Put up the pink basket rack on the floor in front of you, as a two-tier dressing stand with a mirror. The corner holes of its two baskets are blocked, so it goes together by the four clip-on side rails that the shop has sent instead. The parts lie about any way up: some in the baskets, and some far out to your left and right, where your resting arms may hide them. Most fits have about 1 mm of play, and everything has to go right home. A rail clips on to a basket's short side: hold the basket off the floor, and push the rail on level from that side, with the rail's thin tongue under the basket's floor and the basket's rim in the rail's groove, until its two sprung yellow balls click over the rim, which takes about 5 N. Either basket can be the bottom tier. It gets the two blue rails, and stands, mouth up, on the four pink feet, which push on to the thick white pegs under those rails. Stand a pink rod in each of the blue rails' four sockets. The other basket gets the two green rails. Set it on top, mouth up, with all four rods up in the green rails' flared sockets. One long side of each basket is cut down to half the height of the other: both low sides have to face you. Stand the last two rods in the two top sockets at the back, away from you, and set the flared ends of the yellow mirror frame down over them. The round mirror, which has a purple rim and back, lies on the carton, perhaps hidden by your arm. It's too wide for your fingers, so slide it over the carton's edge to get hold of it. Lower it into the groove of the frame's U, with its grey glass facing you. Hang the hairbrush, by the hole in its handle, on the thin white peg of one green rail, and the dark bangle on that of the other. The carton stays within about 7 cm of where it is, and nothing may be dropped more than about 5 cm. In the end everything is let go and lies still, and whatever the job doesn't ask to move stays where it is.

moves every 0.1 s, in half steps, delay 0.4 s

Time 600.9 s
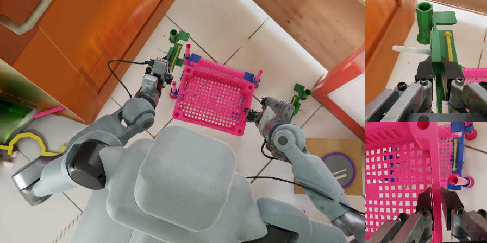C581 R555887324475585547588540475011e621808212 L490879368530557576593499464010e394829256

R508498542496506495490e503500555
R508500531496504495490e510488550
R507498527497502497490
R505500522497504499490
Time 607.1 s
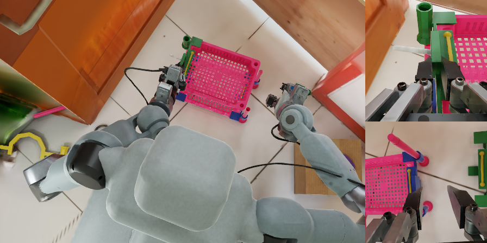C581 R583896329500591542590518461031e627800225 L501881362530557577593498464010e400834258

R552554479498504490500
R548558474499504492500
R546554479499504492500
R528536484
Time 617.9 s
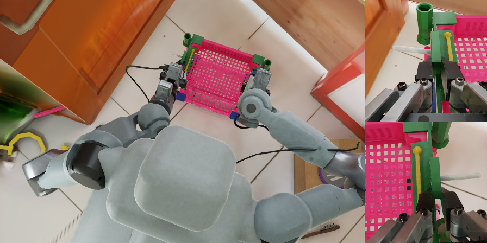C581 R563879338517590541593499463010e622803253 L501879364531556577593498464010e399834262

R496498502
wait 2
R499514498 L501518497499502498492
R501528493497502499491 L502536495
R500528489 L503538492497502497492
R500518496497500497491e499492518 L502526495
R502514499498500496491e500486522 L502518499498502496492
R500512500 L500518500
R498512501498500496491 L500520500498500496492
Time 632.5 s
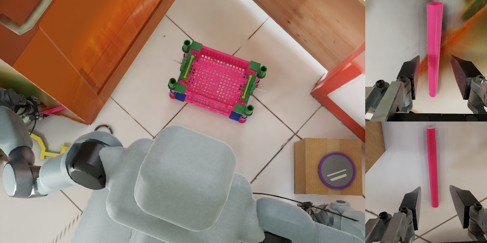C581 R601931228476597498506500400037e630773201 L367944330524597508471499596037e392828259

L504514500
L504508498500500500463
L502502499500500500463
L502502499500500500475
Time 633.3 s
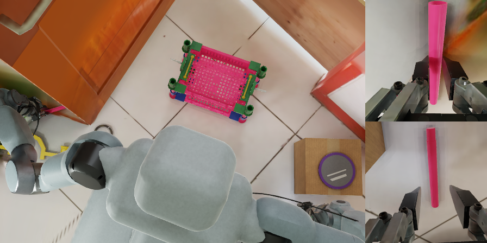C581 R601931228476597498506500400037e630773201 L367948331524597508471499596015e393829261

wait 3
Re492506481
Re486512465
Re480514456
Re476518451
Re471522445
Re465526441
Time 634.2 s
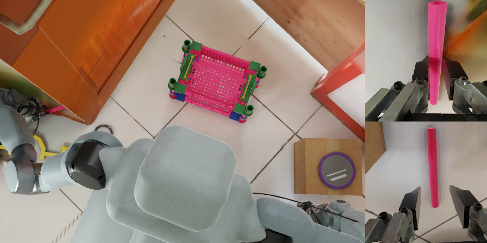C581 R601931228476597498506499400037e629775198 L367948331524597508471499596015e393829261

Re461528442
Re460528445
Re457530448
Re454532452
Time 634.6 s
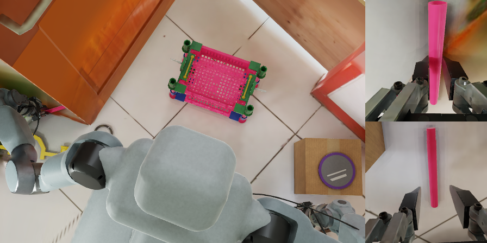C581 R601931228476597498507499400037e623779188 L367948331524597508471499596015e393829261

Re467524466
hold
hold
hold
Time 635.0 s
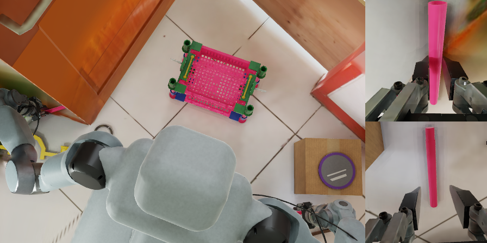C581 R601931228476597497507499400037e616784179 L367948331524597508471499596015e393829261

hold
L495472498
L487442499503502501490
L481442501
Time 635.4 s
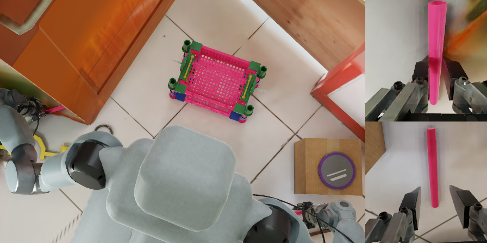C581 R601931228476597498506500400037e613786176 L367948331524597508471499596015e393828260

L498456479512508502490
L516464455520514501490
L517472441518514501490e523486402
L519472447519516505490e527482407
L526472453524516505490
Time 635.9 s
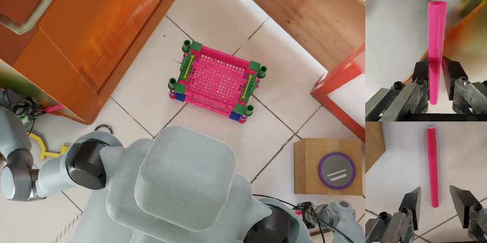C581 R601931228476597498506500400037e613787176 L367939330524596512474495596015e392826252

L526480442519516505490
L528480446517516506490
L534476450521518509490e507440422
L532480450518516508490e496432431
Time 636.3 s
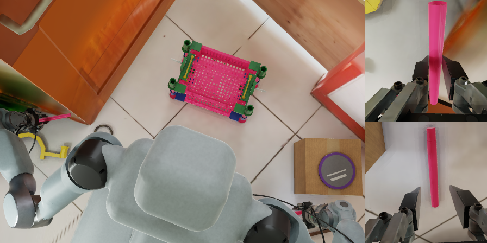C581 R601931228476597498506500400037e613787175 L373934316524594524486479597015e397821231

L539484441515518509490
L545482447517520510490
L544482454515516509490e508438449
R500472511505494496500 L541480462513514510490e490430461
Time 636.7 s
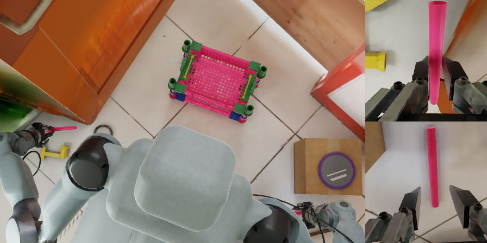C581 R601931228476597498506500400037e613787175 L378931307522592534496466594015e401813217

R502442521509488494500 L544480459512518513490
R499428530510486494500 L552480457513518510490
R493452520505490496500e514452507 L533484474509512505490e485448484
R490454517505490496500e503460497 L536478481506512509490e471438492
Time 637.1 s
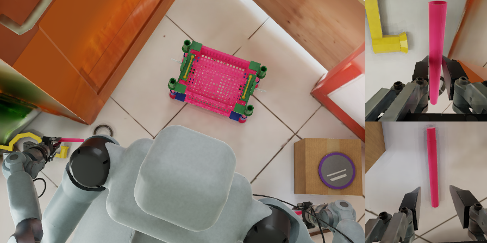C581 R602930228477597499507500400037e614783176 L386928299519589542510455589015e404802206

R495440524509488494500 L547470477505518513490
R498428531510486494500 L568466470506520510490
R493452520507492495500 L542476485505512507490e481452497
R496438532510486492500 L556464494502518510490e466440507
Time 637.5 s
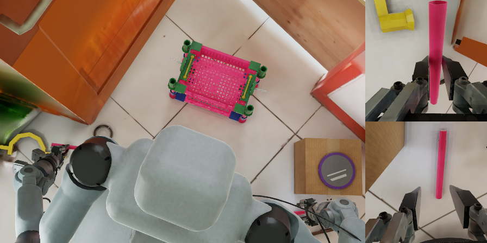C581 R602918232482598501514504401037e618772177 L393925293517587547523450584015e404792200

R499410546514478488500 L582448495499530518490
R498408553516478487500 L594448503496530512490
R496424549514480488500 L580454517497526508490e460462523
R497434545513480490500 L564460519497524508490e450470536
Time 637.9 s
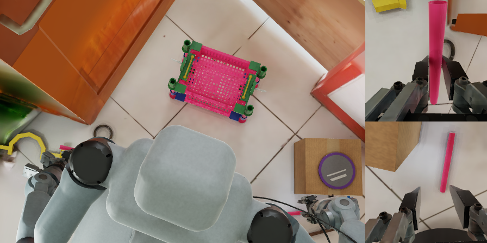C581 R603907236487599505525508403037e612767170 L403919289515587548537450579015e402782199

R498442542515478490500 L566464519494526507490
R500448543514478488500 L564466526491526506490
R495454541513482490500e488486492 L560466532493526505490
R496460543513482490500e494486496 L562468540498526505490
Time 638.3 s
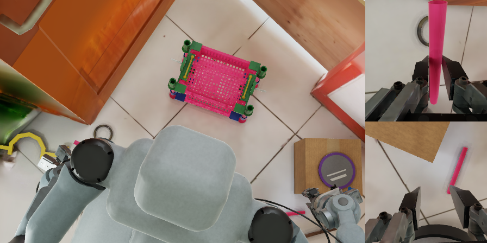C581 R603891245494599514540515410037e604765162 L419910291516589542555456571015e396774202

R496466538513480488500 L562472540498524505490
R497468540513480490500 L564470545500526504490
R495478526509488494500 L541480533501516502490
R497480525509490494500 L540482534501516502490
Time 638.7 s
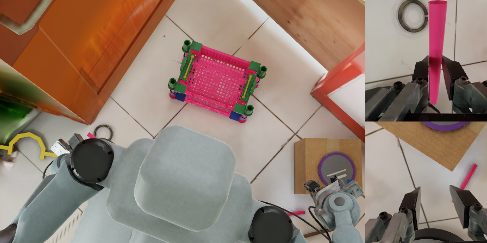C581 R604882252500598522554518418037e600763159 L430904295518592534569463562015e389775208

R498478531510484492500 L547482537500520504490
R496474538511480491500e503490503 L560474553504524505490
R496482528509488494500e506488504 L542482535503516503490
R495486526508488493500 L538482536505514502490
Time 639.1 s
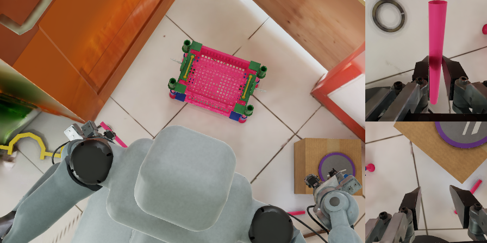C581 R604877258504596529563520425037e599762158 L439901301520593530578466553015e384781215

R498482533511484489500 L543480543505516507490
R494480539513480490500 L553474556507520508490e501572551
R495486526509488494500 L539480538506514504490e505550533
R497490525509488494500 L536478540508510503490
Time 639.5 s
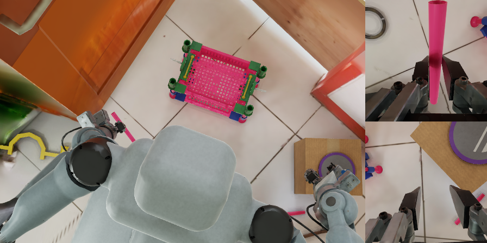C581 R605873264507593536574520435037e599761158 L450896310521594529586468541015e381792225

R498486533511484491500 L538476545510512509490
R497486536511482491500 L551470557514514507490
R495492524507488495500 L537480537509510505490
R495496524507488495500 L533478538509510507490
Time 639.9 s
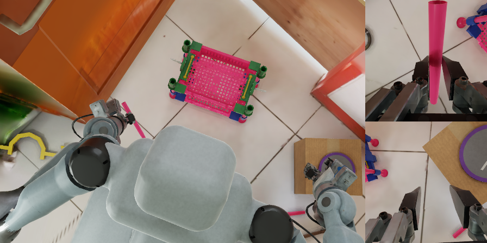C581 R605870270509590543580519444037e599761158 L457893317520593530590470533015e381802232

R498494531510484492500 L537474548513510510490
R497494536511482491500 L547466558516510508490
R498498522509488494500 L535476538510508504490
R498502520509488494500 L532476537511508506490
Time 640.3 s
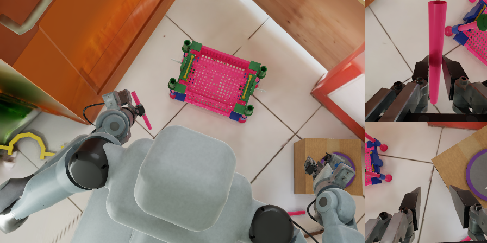C581 R606868275509586549587517454037e601761159 L464889325517592535593474524015e384812241

R499504529510484492500 L532474547515508511490
R496506534509480490500e516516513 L544468555519508510490e548558543
R498504522506488493500e507518506 L530480537511506506490e535538527
R499508524509488494500 L530480535511506506490
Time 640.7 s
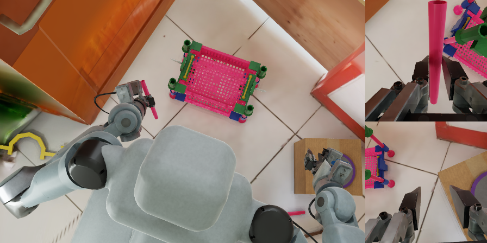C581 R606867281509582557592514464037e603761161 L471884334514589542596477516015e389822250

R498512533511484491500 L530472548515506511490
R501518534511482491500 L540468555518506512490
R498512522507488495500 L527478539512504508490
R500514522506488493500 L524478538514504507490
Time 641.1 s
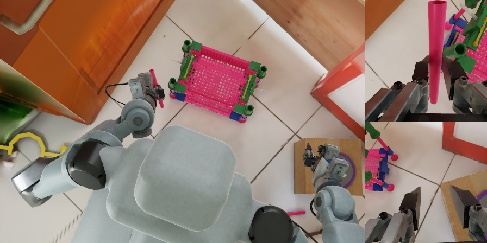C581 R606868287508578562596510476037e606763164 L478878343512585551598481509015e397831257

R500516532511482489500 L527470550518504512490
R500520532510482492500 L534470551518506512490
R501518519507490495500 L524480538514504507490
R501508508 L515484531512502508490
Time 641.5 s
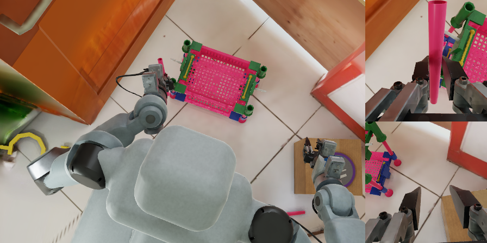C581 R607871292506573568599505486037e612763169 L485873352508580560599487504015e404837265

L512484530510502509490e529514514
L511484528509502507490e530514509
L507488523509500505490
L508490519507500506490
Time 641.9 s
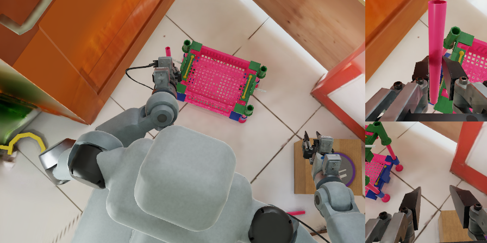C581 R607874297503569572600501495037e616763175 L490868360505573568600493500015e410841271

L506492515506500504490
L504492516506500504490
L503492514
L503492514504500505490e517508500
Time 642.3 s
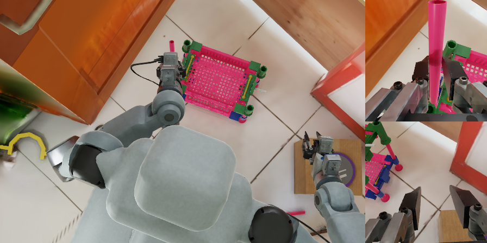C581 R607874297503569572600501495037e617763175 L493865364503569572600497498015e415843273

L502492514506500504490e516506496
L499498509
L495500504
L494500502
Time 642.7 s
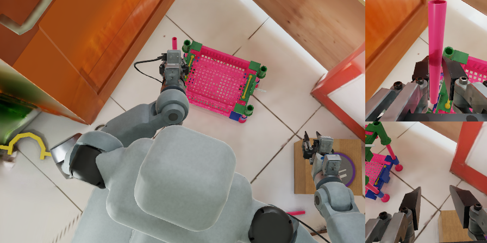C581 R607874297503569572600501495037e617763175 L494863367502567574600499498015e417844275

L494500502
L494500502
hold
hold
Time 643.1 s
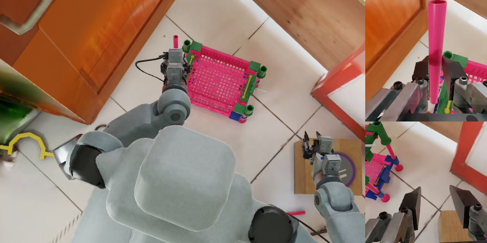C581 R607874297503569572600501495037e617763175 L495863368502566575600500498015e418844274

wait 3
L510504520503500501490
L521508541507500501490
L530508553508500499490
L529510551508500499490
L528510553511502500490
L529512551509502501490e525506520
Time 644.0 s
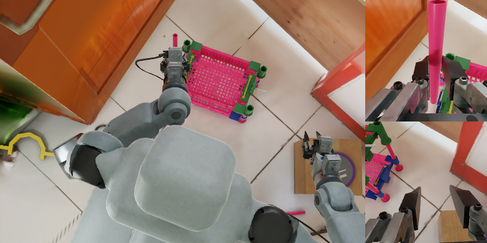C581 R607874297503569572600501495037e617763175 L497864373501564577600501498015e420845277

L527512551509500501490e529506518
L527510551508500499490
L516510534
L509510516
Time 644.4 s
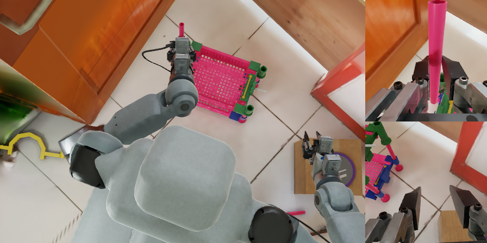C581 R607874297503569572600501495037e617763175 L502866384501558581600501498015e424845283

L506512504
L505512502
L504512500
L505510502
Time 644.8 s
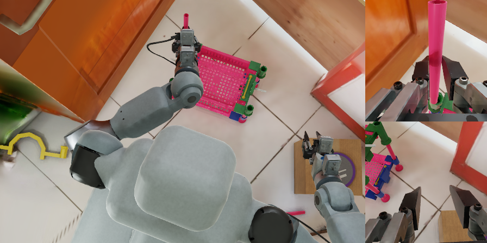C581 R607874297503569572600501495037e617763175 L504868389501556583600501498015e426846285

L504510505
L504510505
L503510503503500501490
L504514498
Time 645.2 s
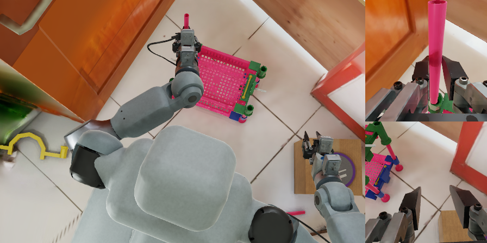C581 R607874297503569572600501495037e617763175 L504870390501556583600501498015e426846285

L505516487511502500490
L503510481521502498490
L504516472524502501490e482500462
L504514472524502501490e490502461
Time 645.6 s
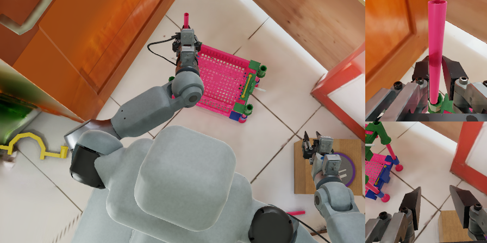C581 R607874297503569572600501495037e617763175 L504871391500554584600502498015e425846285

L506520472522502500490
L504518477520502501490
L504516483512502502490
L504518490504500500490
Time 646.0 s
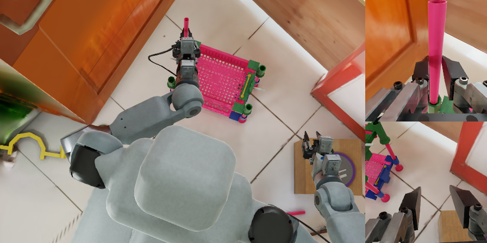C581 R607874297503569572600501495037e617763175 L504871388501538593600501499015e423845281

L504514494504500500490
L504512494
L504512494
L504512494
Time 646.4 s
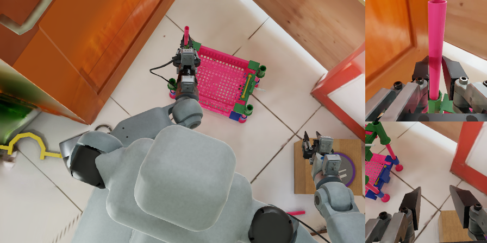C581 R607874297503569572600501495037e617763175 L504874385501528596600502499015e421845277

L504512494
L505508496
L505506496e504502488
L505506496e502502488
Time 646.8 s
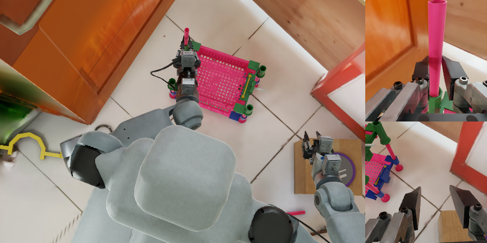C581 R607874297503569572600501495037e617763175 L504876384501527596600502499015e422846277

L501506497
L501506497
L501506497
L501506497
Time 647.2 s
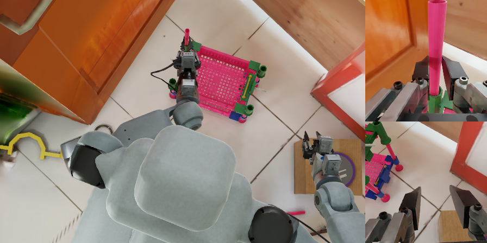C581 R607874297503569572600501495037e617763175 L504876384501527596600502498015e422846276

L501506497
L501504497
L501504497
L501504497
L501504497
L501504497
L499504498
L499504498
L499504498500500500514
L499504498500500500514
L499504498500500500512
L504488505
L504486505
L504486505
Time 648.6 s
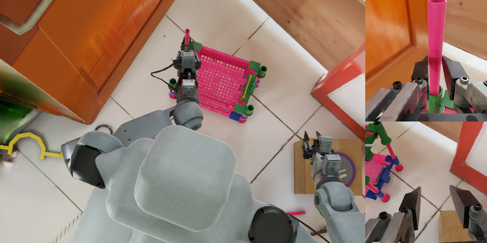C581 R607874297503569572600501495037e617763175 L504878383501528596600502498024e422846276

L504486505
L503478475
L503470445
L493468436503510497500
L480462446507520497500
L450450473516536498510e360424494
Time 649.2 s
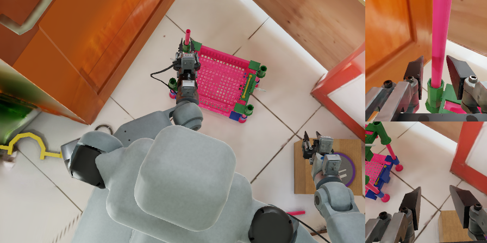C581 R607874297503569572600501495037e617763175 L504877382500527596600502499028e420845274

L433444490523552497510e325380521
L413442482529548508507
L418446458530540516500
L432462428527532519500
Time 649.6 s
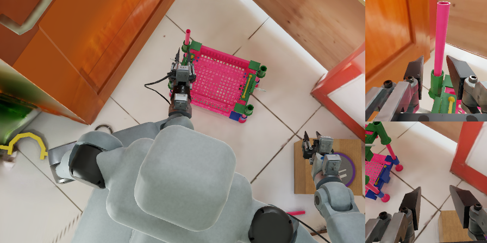C581 R607874297503569572600501495037e617763175 L501872370516523596599501483031e405836272

L437468420529526523500
L440478410527522524500
L442486409525518524500
L441500407521516524500
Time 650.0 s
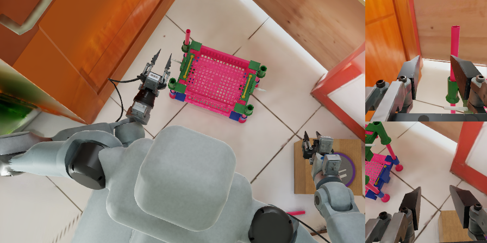C581 R607874297503569572600501495037e617763175 L484861363543506590589516456037e379811276

L441506407518516523500
L441516407515516522500e483456485
L443524407512516519500e488466477
L440532410512512519500
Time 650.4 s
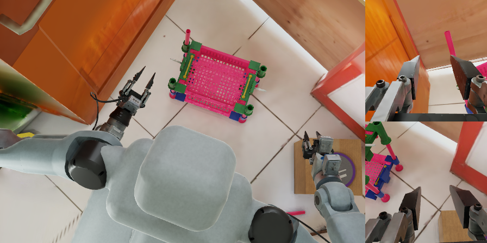C581 R607874297503569572600501495037e617763175 L472857345555498584577540451037e370795277

L440538410510512520500
L439546408508514520500
L438550406509518522500
L437556409513524527500e497490460
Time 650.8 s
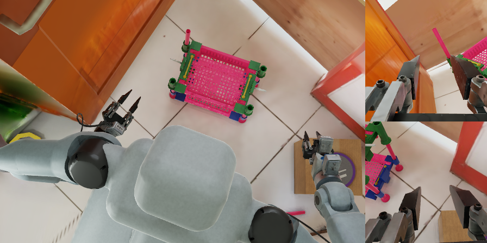C581 R607874297503569572600501495037e617763175 L460861326564498577565556448037e367787274

L436560412515530533500e497492460
L431566425520536537500
L430566434525542540500
R497506488495506504500 L424572445528540543500
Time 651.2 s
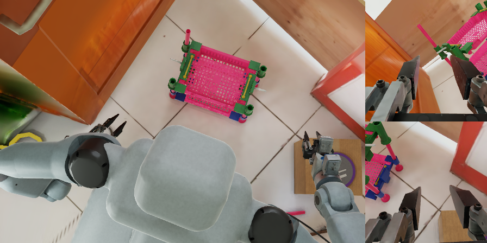C581 R607874297503569572600501495037e617763175 L447872304575504566544571445037e366785270

R497514476493514509500 L420574451531534544500e501502482
R495528450486528519500 L417574454533526543500e504508466
R492542428481538527500 L410574459533520543500
R490546418477542529500 L407572462533516543500
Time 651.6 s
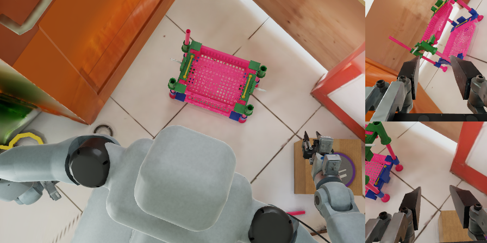C581 R607875295504570571600503492037e616763174 L433886289588518545506588452037e366785266

R490548416476542527500e473510470 L405570467533512543500
R489548414474540526500e471512471 L404568470529512544500
R489548409473540528500 L400566472523514547500
R489548405472542527500 L400560476518518551500
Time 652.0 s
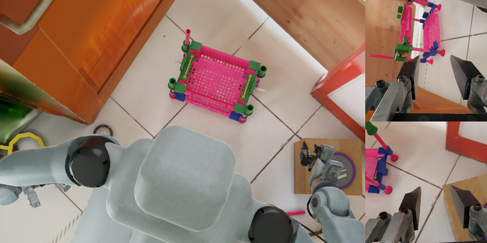C581 R606882283508579560593516467037e613764170 L418899281586533539476593473037e367787262

R492552395469544525500 L401556473514520555500e492472497
R487554393468544528500 L405546478510522556500e487456512
R487556393467544531500 L410540485507520555500
R489568403469542530500 L424534494502520553500
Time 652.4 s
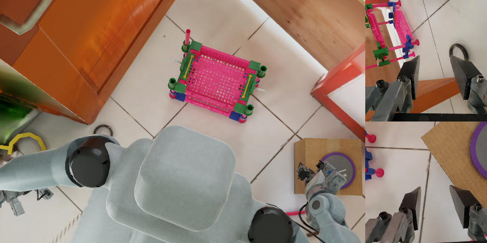C581 R603891264506591541574524437037e608765165 L398913274575554538444582493037e367787258

R494580412469542530500 L435532499498520553500
R503594423469542525500 L453526513492518549500
R513602430470540521500e547546557 L467524520486514545500
R522610442473536518500e524576542 L486518536484512539500
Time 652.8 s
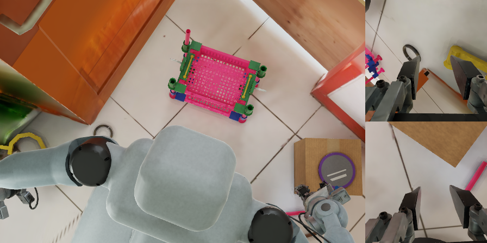C581 R599903244493598519545520413037e608768166 L376923271550580533414550507037e365779264

R528616452473534513500 L499512541482510535500
R523570476485520506500 L510508539483508526500
R508524499496508502500 L514508533485506521500
R503500503 L511506528491504515500
